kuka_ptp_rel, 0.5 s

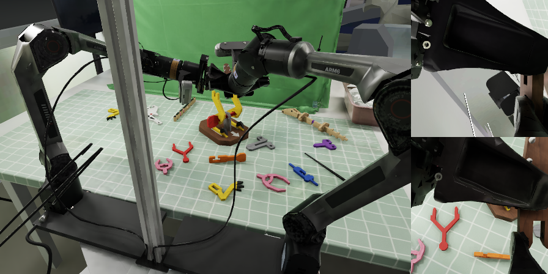R joints 53 66 -56 -31 42 42, 256 -84 256, 67 33 -66, 45 -89 1, 27. L joints -30 92 -62 83 -52 54, 286 -61 272, 13 -97 -20, 49 24 -84, 8. Camera -390 -207 531, 81 25 -54, 29 -96 0

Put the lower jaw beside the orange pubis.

R: PTP_REL {A1 0.08, A2 0.15, A3 -0.40, A4 0.28, A5 0.76, A6 -0.38}
R: GRIP(0.0)
L: PTP_REL {A1 0.03, A2 -0.16, A3 0.12, A4 0.10, A5 -0.09, A6 0.40}
L: GRIP(20.3)
